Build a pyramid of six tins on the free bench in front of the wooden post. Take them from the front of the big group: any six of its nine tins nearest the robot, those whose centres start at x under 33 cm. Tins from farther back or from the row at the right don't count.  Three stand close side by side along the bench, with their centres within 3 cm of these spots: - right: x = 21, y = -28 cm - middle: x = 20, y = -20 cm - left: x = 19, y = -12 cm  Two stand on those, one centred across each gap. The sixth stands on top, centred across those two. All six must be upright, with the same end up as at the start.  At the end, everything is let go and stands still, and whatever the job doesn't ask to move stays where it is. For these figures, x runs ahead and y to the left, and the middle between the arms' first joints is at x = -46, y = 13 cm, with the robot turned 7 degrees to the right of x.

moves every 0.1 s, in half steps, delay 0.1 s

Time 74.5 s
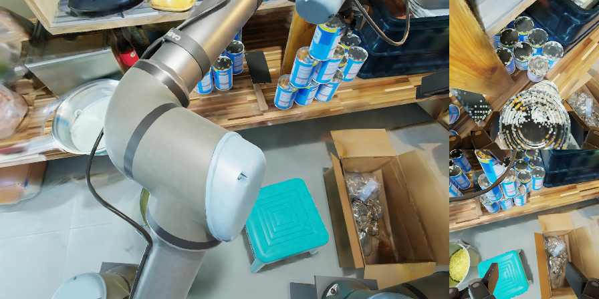C563 R592588321502589545600501494087 L571615404524591534581500442087

L497490495
L495478490
L492466488
L492462488
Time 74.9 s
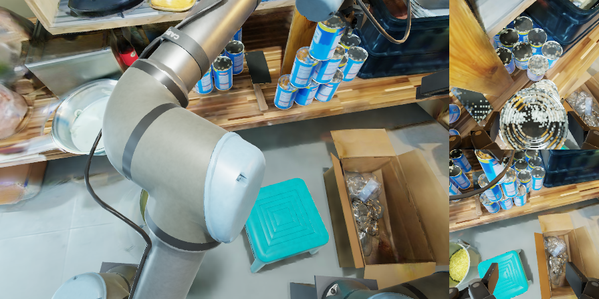C563 R592588321502589545600501494087 L570613403524591533581500442087

L490464487
L493470489
L492470491
L492472491
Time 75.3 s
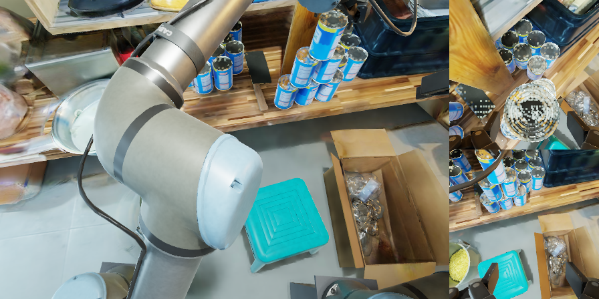C563 R592588321502589545600501494087 L569608401524591533581500442087

L490464487
L490464487
L490464487
L492470491
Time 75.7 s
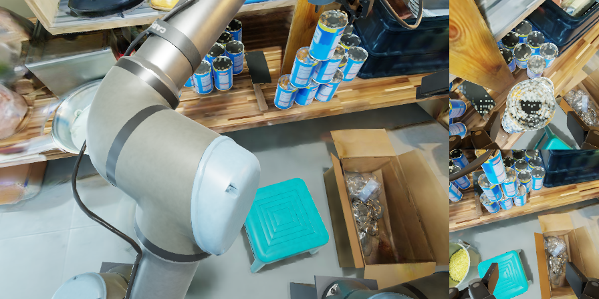C563 R592588321502589545600501494087 L568603399524591533581500442087

L494480495
L498490499
L498494499
L498496499
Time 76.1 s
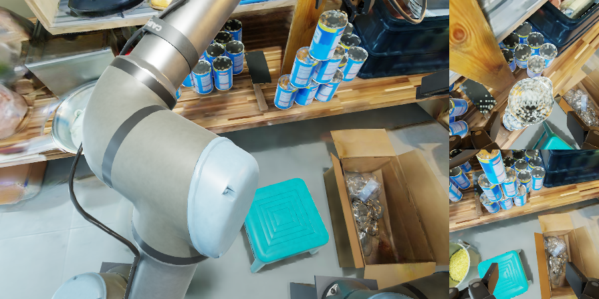C563 R592588321502589545600501494087 L567600398524591533581500442087

hold
hold
L498496499
L498496499
hold
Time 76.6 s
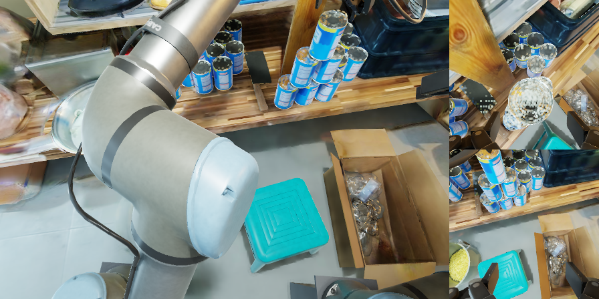C563 R592588321502589545600501494087 L567600398524591533581500442087

hold
L496494489
L487482460
L474470423
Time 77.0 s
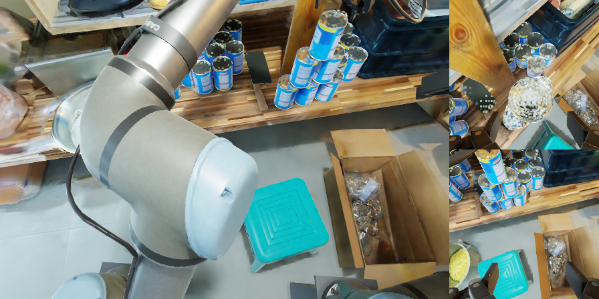C563 R592588321502589545600501494087 L566599396524591533581500442087

L461462388
L455468377
L456476386
L468488420
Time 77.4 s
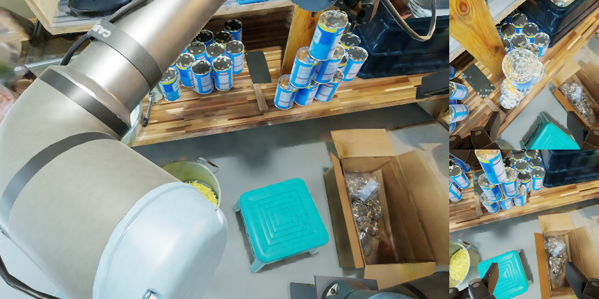C563 R592588321502589545600501494087 L559594378524591533581500442087

L486494461
L498500490
hold
hold
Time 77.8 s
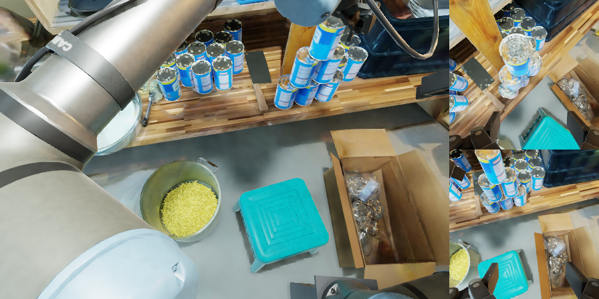C563 R592588321502589545600501494087 L556592371524591533581500442087

hold
hold
hold
hold
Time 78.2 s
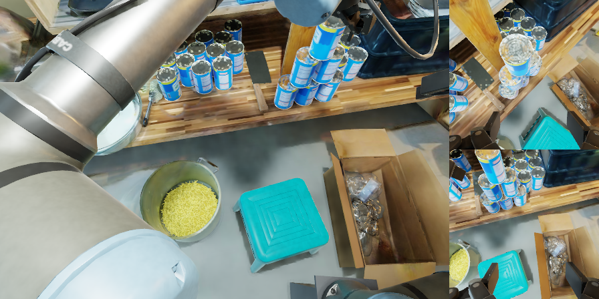C563 R592588321502589545600501494087 L556592371524591534581500442087

hold
hold
hold
hold
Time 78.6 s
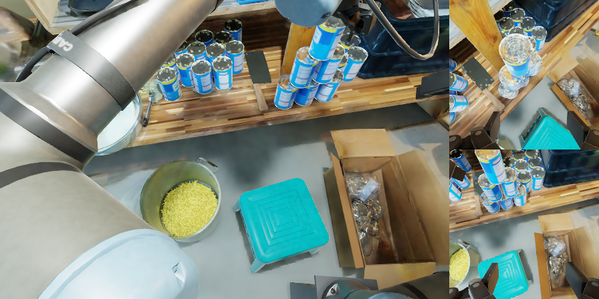C563 R592588321502589545600501494087 L556593371524591533581500442087

hold
hold
hold
hold
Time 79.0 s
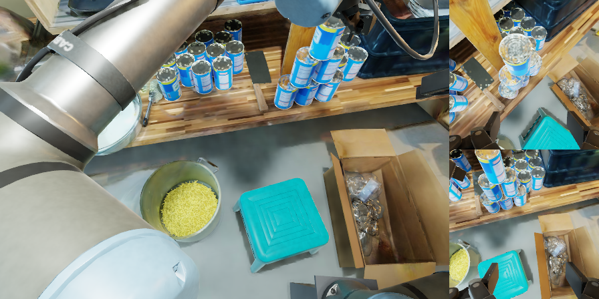C563 R592588321502589545600501494087 L556593371524591533581500442087

done
